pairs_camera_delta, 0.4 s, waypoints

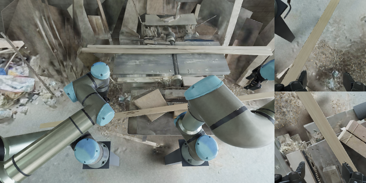R 654 -49 866, -4 35 94, -44 84 -33, 67. L -212 40 874, -20 41 89, -57 -79 23, 65. Camera 1047, 0 -48 -88

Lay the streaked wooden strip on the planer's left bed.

R: position x=+112 y=+48 z=+67 rotation rx=-7.9 ry=-6.0 rz=-28.0 grip=-1 | L: position x=+50 y=+85 z=+79 rotation rx=-13.6 ry=+1.1 rz=+25.8 grip=+1
